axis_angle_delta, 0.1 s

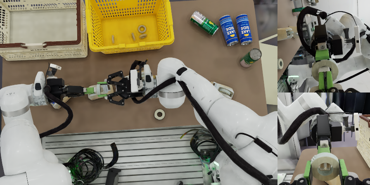R 335 144 213, 0 100 0, 100 0 -1, 44. L 334 182 214, 2 -100 -1, 0 -1 100, 3. Camera 112 1 1420, 17 0 -99, -6 -100 -1

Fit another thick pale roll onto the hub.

right gripper: 0.4
left position: 0.0 -0.5 0.0; gripper: 0.0
